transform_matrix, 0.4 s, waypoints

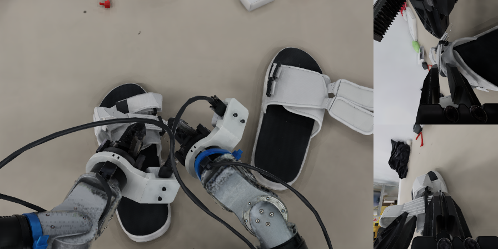R 387 24 54, 79 41 -45, -14 -60 -79, 2. L 364 76 83, 81 -33 -49, -38 34 -86, 11. Camera 83 28 661, 45 -4 -89, -8 -100 0
right matrix: 0.591 -0.143 0.794 0.387 -0.690 -0.599 0.406 0.024 0.417 -0.788 -0.452 0.054; gripper: 0.002
left matrix: -0.446 -0.380 0.810 0.364 -0.883 0.335 -0.328 0.076 -0.147 -0.862 -0.485 0.083; gripper: 0.011

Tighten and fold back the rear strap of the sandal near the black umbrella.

right matrix: 0.588 -0.141 0.797 0.388 -0.695 -0.592 0.408 0.025 0.415 -0.793 -0.446 0.057; gripper: 0.000
left matrix: -0.398 -0.496 0.771 0.337 -0.911 0.112 -0.398 0.092 0.111 -0.861 -0.497 0.098; gripper: 0.012
